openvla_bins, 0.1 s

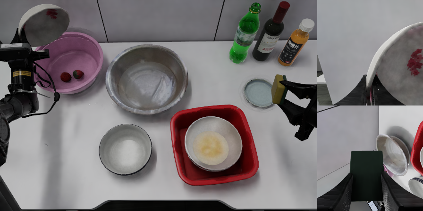R 272 -28 609, -48 -48 73, -6 85 52, 34. L -397 -208 812, -19 -93 32, 96 -11 26, 4. Camera 846, -2 -45 -89

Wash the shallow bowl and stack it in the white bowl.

128 128 128 128 128 128 0 127 128 127 128 128 128 0
